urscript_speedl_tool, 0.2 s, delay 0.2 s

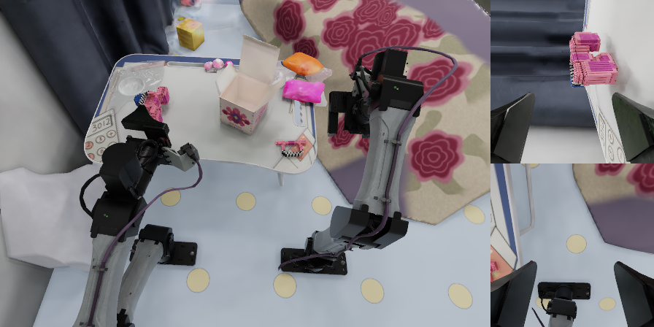R 279 601 434, 1 88 48, 100 2 -5, 87. L -225 558 423, 19 11 97, 5 99 -13, 87. Camera 638, 2 87 49, 100 -2 0

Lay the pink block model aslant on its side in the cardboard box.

speedl(in_tool([0.000, 0.000, 0.000, 0.00, 0.00, 0.00]), a=5) # right
rq_move(0) # right
speedl(in_tool([-0.001, 0.028, 0.012, -0.04, -0.02, -0.01]), a=5) # left
rq_move(0) # left
